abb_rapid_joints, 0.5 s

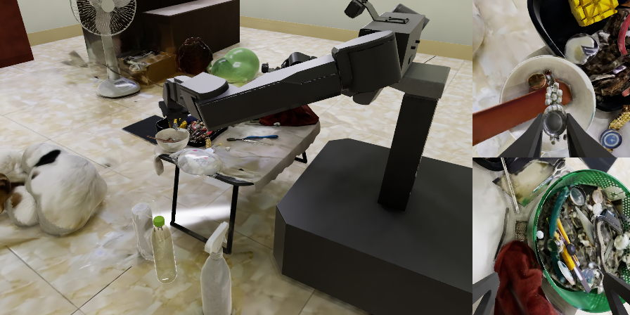R joints -23 34 27 -111 -23 1 82, 451 -223 126, 59 1 -81, 48 -81 34, 99. L joints 70 -27 -78 57 72 -3 -60, 627 177 105, 32 -19 -93, -54 -84 -1, 22. Camera -177 1059 675, 45 -73 -52, -85 -53 0
T_ROB_R: MoveAbsJ [-22.6,34.2,27.1,-111.2,-22.8,1.4,82.1], vmax, fine, tool0;
T_ROB_R: g_MoveTo 99.2;
T_ROB_L: MoveAbsJ [69.5,-26.6,-78.5,56.9,72.1,-3.2,-60.2], vmax, fine, tool0;
T_ROB_L: g_MoveTo 22.4;

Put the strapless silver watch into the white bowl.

T_ROB_R: g_MoveTo 99.0;
T_ROB_L: MoveAbsJ [65.9,-22.5,-76.2,47.3,69.4,-5.2,-56.3], vmax, fine, tool0;
T_ROB_L: g_MoveTo 0.0;
